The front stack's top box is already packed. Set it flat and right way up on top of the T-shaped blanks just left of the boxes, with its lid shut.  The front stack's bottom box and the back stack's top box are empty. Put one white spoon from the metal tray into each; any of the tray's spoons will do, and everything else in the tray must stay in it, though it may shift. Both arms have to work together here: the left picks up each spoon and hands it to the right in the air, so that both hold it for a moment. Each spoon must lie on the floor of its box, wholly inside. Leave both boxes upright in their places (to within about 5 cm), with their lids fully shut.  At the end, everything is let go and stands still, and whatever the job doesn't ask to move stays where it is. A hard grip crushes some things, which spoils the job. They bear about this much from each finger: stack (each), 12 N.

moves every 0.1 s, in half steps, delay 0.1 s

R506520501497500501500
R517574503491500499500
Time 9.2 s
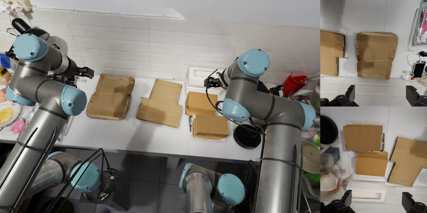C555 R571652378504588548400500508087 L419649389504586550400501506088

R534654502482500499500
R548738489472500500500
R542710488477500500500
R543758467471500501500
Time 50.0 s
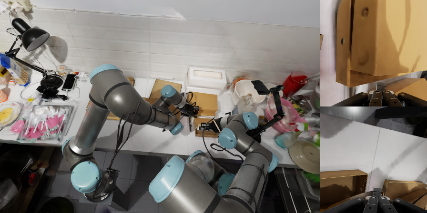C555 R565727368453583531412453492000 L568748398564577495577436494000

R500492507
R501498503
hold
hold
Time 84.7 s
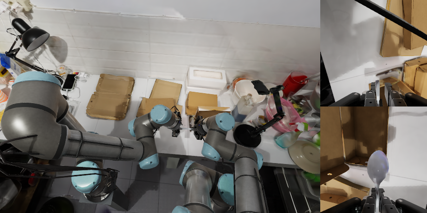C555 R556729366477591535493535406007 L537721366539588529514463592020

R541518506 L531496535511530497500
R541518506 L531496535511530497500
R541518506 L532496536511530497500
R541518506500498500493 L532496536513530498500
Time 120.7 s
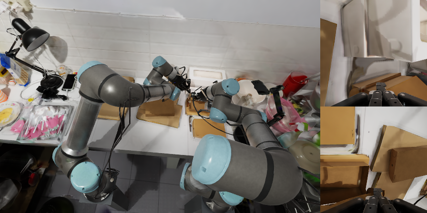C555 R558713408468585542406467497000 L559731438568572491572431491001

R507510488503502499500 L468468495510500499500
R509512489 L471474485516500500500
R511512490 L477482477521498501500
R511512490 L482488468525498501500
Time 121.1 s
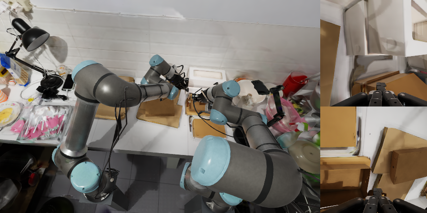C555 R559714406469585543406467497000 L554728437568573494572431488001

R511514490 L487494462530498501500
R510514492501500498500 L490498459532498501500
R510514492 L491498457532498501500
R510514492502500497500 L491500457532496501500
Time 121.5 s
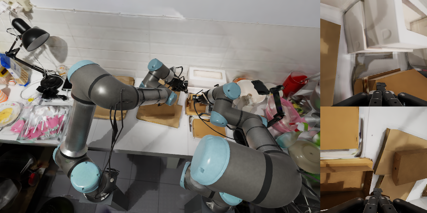C555 R560715405469585543406467497000 L553727432568573503572434480001

R510514492 L491500460532496501500
R511514490 L491500460532496501500
R511514490 L492498458532496501500
R511514490503502499500 L491498457532498501500
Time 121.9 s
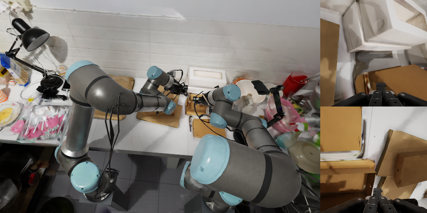C555 R561717404470585544405468497000 L552728427568572514573437473001

R511514490 L492498458531498500500
R510514492 L492498458531498500500
R510512492504502498500 L492500458531498500500
R510512492 L492500458532498501500
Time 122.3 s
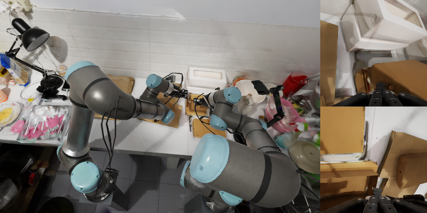C555 R562719404471584545405468497000 L551728422567570522573441466001

R511514490 L491500457532496501500
R511514490 L491498457534496502500
R511514490 L492498458531496502500
R511514490501500498500 L494498459531498502500
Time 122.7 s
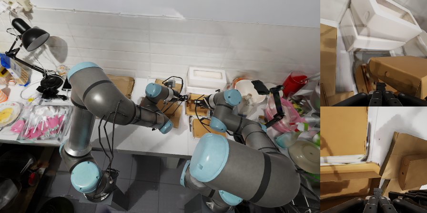C555 R564721402472584546405469497000 L550728416567567533574447459001

R510512492 L498498460532498501500
R510514492502500497500 L508500463532498501500
R511514493 L517500468532498501500
R510514494 L526504471530498501500
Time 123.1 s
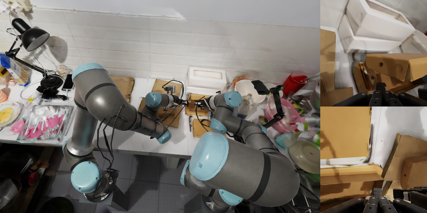C555 R565722402472584546405470497000 L550728412566563541574452454001

R511516497 L531506474530498501500
R511514502 L537506478527496502500
R509514505 L538508479527496502500
R508512510 L538508483527496502500
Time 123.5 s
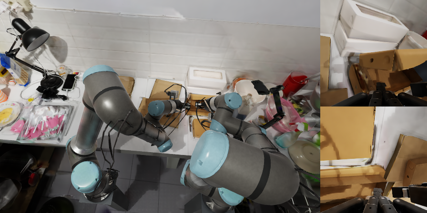C555 R566723401473584547404471497000 L554728408565558549575458449001

R506510513 L539510486525498501500
R505508515 L538514495521498501500
R504504516 L537518504514500499500
R503504518 L536520514509500501500
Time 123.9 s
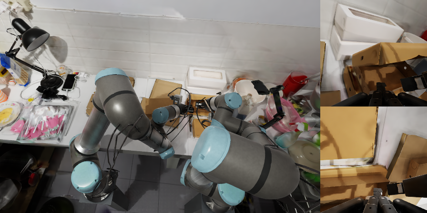C555 R567725403473584547404471497000 L559730406565552556576464446001

R501504517 L533522519
R503494518503502499500 L525518517
R502484520505504496500 L517512515
R503474523510506492500 L510508511
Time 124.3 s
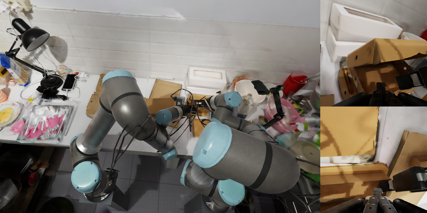C555 R567725405473584547404471497000 L562732408565551557576465445001

R504466525511506490500 L505504508
R504462528513506487500 L501502505
R504462528513506487500 L500502504
R504462528513506487500 L500502504
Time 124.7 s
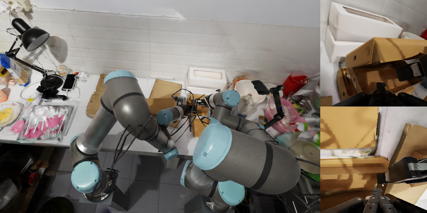C555 R567722408477583551403475498000 L563732408565551557576465445001

R504464528514506488500
R504464533514508488500
R505466535514508488500
R505466538514508488500
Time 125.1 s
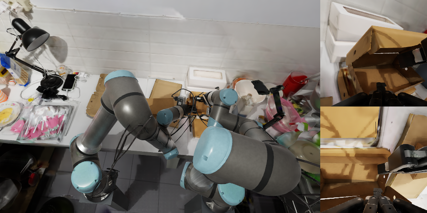C555 R568717411483581556402480499000 L563733409564551557576466445001

R505470535512508488500
R504472537512508488500
R505474538511506490500
R506476541511506490500
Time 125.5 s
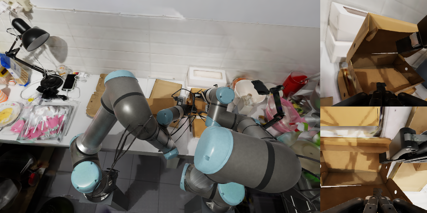C555 R569713416490579561401486502000 L563733409564551557576466445001

R505478538510506492500
R505480538509504493500
R505480538505504496500
R506482541
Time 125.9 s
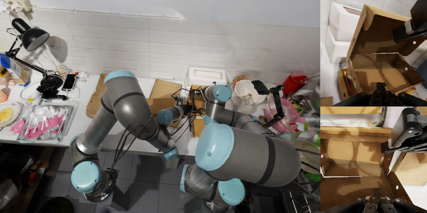C555 R569711421494577564401489504000 L563733409564551557576466445001

R505484543
R506486545
R505488543
R503492530
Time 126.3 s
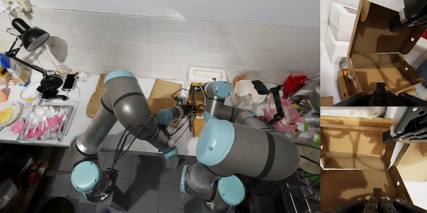C555 R570709425495576565401489504000 L563733409564551557576466445001

R502496520
R498502499 L494492494
R497506482 L487488490
R495510469 L481482484
